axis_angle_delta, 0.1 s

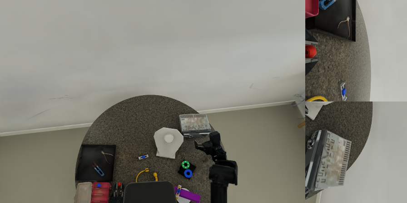R 462 -330 171, 78 22 -58, 27 -96 0, 107. L 231 171 34, 96 -3 -28, -3 -100 0, 22. Camera 48 -6 1388, 48 -3 -88, -4 -100 1

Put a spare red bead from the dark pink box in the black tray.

left position: 0.1 0.0 -0.7; rotation: -0.22 -0.91 0.34 0.1; gripper: 0.0
